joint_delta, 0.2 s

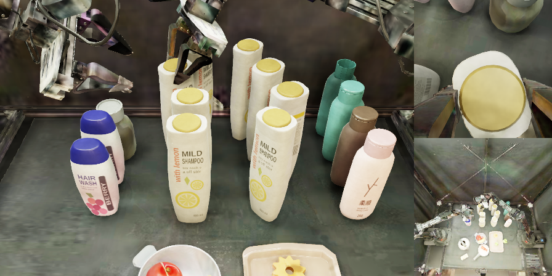R joints -40 38 -45 29 79 -59, 296 56 203, -18 53 -83, 95 31 0, 39. L joints 34 -25 34 -25 26 58, 194 116 276, 30 -78 -55, 91 6 41, 50. Camera -303 -12 577, 75 2 -66, 1 -100 -1

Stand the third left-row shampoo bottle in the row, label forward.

R500503473498521511461 L460497487655483385501
